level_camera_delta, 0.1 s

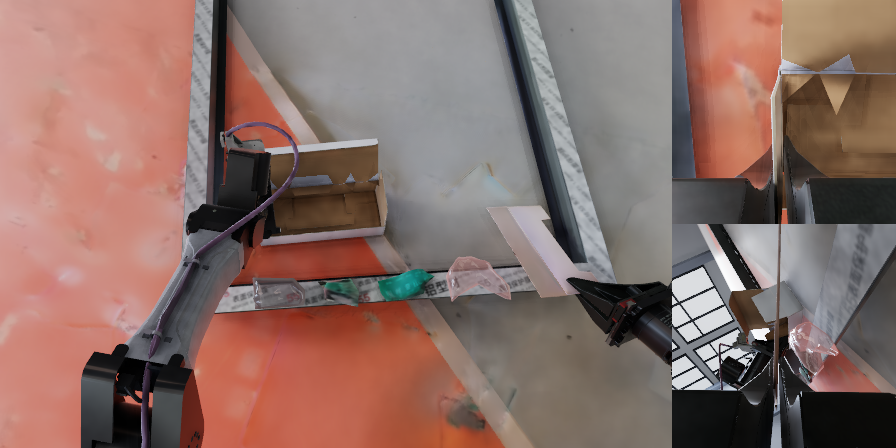R 355 678 182, -40 46 80, -1 87 -50, 2. L -139 781 323, -6 83 55, 99 0 12, 2. Camera 810, 0 93 38, 100 0 0

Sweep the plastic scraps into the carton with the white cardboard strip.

R510455499503500496498 L498474499506500501499
